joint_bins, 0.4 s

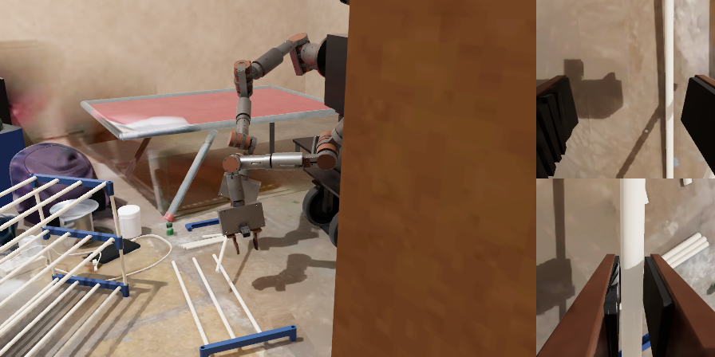R joints -22 104 -19 -40 69 63 10, 459 -48 166, 27 -7 -96, 89 -37 28, 12. L joints -124 -115 93 -48 28 97 -116, 496 240 164, -8 27 -96, 99 -6 -10, 56. Camera 942 1677 958, -32 -88 -34, -94 34 0

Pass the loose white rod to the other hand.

137 145 130 150 133 137 42 0 128 135 152 133 105 130 111 196
